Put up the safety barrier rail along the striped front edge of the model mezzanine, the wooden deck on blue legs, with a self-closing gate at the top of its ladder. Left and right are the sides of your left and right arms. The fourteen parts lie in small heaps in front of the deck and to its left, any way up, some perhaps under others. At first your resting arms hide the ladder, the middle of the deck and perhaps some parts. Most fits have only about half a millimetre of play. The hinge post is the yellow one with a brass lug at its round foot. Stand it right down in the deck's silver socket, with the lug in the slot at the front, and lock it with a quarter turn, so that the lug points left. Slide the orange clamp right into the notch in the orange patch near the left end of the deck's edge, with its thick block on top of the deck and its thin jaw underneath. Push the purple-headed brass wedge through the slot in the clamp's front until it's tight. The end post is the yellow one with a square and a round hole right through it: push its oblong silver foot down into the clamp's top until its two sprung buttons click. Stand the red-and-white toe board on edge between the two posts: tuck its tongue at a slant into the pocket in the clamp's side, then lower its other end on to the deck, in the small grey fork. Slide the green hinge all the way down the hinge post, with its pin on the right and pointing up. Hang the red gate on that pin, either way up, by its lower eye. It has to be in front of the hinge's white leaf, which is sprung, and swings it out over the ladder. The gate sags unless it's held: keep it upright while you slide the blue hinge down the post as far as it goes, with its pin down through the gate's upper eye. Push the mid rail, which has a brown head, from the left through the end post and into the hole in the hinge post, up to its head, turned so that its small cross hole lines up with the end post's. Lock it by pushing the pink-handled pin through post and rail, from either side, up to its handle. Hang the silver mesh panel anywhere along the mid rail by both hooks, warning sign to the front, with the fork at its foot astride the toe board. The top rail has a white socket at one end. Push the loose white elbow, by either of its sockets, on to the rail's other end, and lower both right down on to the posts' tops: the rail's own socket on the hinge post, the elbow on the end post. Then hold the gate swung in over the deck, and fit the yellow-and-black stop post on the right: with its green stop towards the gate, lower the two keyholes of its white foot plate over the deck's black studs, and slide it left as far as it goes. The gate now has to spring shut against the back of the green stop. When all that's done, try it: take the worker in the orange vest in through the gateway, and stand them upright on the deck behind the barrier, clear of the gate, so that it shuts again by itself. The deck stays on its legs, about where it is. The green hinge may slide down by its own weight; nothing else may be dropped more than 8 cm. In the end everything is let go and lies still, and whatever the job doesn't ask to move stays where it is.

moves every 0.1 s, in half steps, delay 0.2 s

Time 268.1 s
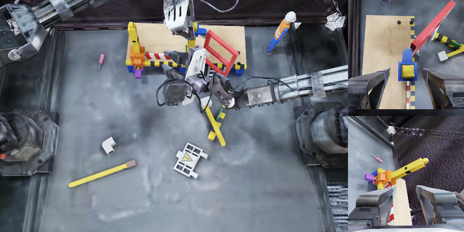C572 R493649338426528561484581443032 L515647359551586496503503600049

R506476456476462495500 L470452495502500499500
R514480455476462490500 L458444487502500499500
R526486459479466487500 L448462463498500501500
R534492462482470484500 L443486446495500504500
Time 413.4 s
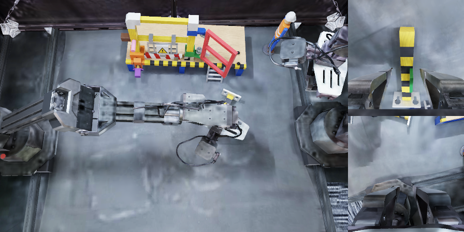C572 R586647318500600500478500403020 L537690308513597522589498455043

L500488504
L500488504
L499490503
L501490502
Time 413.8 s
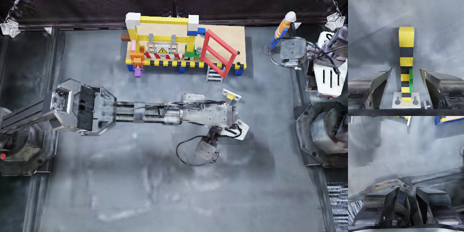C572 R586647318500600500478500403020 L537690308513597522589499455043

L501488502
L500490500
L500490500
L500490500
L502492499
L503494501
L503496501
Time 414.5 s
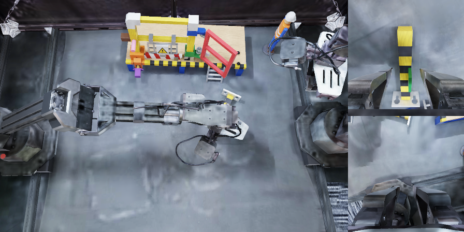C572 R586647318500600500478500403020 L537690308513597523589499455043

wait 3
L503504501503500501500
L503510503
L505514502
L505520502
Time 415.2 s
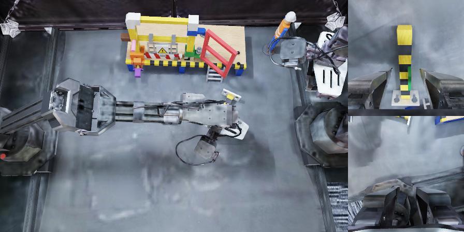C572 R586647318500600500478500403020 L537689309513596524589499455043

L505528502
L503534503
L502540506
L502538504
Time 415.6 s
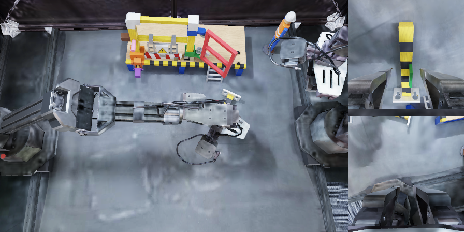C572 R586647318500600500478500403020 L538689309514596524589499455043

L500540504
L500542504
L500544506
L500538504
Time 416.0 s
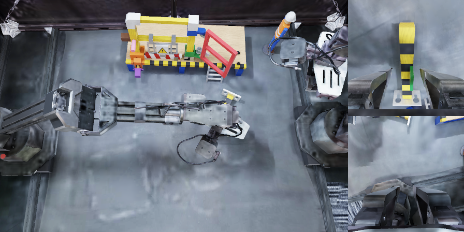C572 R586647318500600500478500403020 L538691309514596524589499454043

L499534503
L499528503
L499528503
L499526503
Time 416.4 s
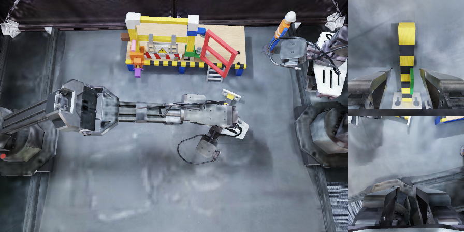C572 R586647318500600500478500403020 L538692310514596524589499455043

L499526503
L500518500
L498512501
L500506500
hold
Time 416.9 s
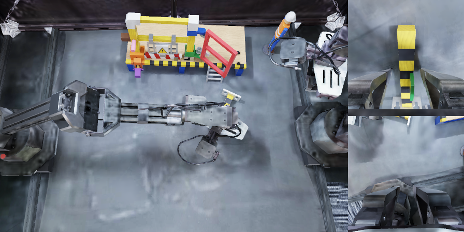C572 R586647318500600500478500403020 L538695310513596524589500455043

hold
hold
hold
L498500501500500500460
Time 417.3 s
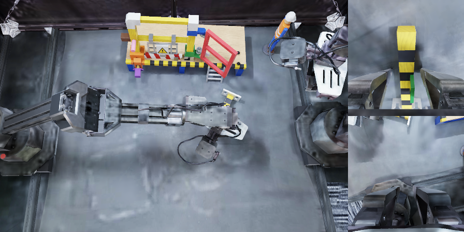C572 R586647318500600500478500403020 L538696310512596524589500455043

L498500501500500500460
L500498500500500500471
L499500498500500500481
L499500498500500500481
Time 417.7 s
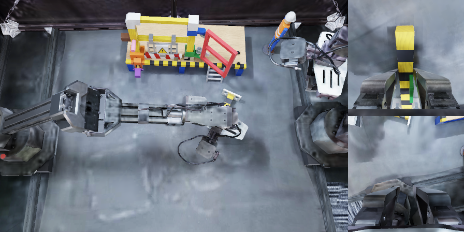C572 R586647318500600500478500403020 L538696310513596524589500455019

L499500498500500500481
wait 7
L500474500
L503446501501500497490
L504426500
L510410498500500494490
L505398491498490490490
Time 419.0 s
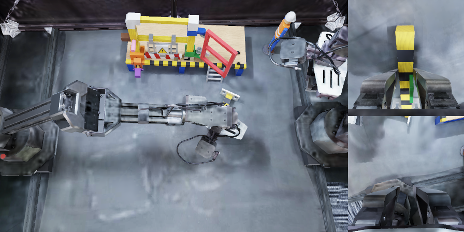C572 R586647318500600500478500403020 L537695310510596524589502455019

L495394487496482486490
L488388481495474483490
L479392476492472482490
L479410476494476485490
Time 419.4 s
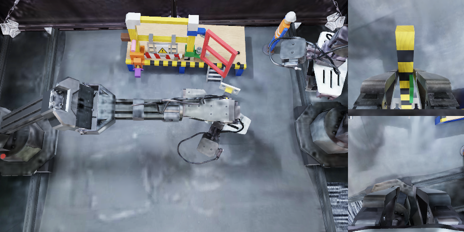C572 R586647318500600500478500403020 L535683310511596524593498463019

L474414474492476486490
L468416474492470486490
L476430478493478488490
L474436485491476489490
